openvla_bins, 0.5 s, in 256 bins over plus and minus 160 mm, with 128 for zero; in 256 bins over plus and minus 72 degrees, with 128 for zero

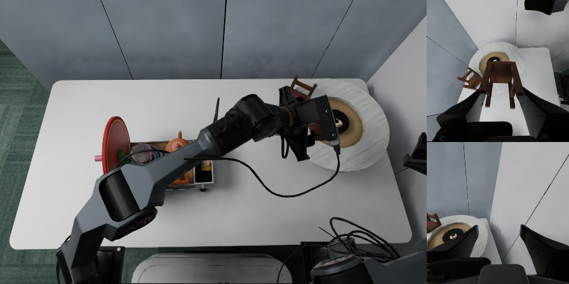R 503 4 573, 37 -73 57, 92 22 -32, 85. L 220 -40 623, 67 1 74, 19 96 -18, 60. Camera 837, 1 -41 -91

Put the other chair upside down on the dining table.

129 129 129 128 127 129 221 128 128 129 127 128 128 47
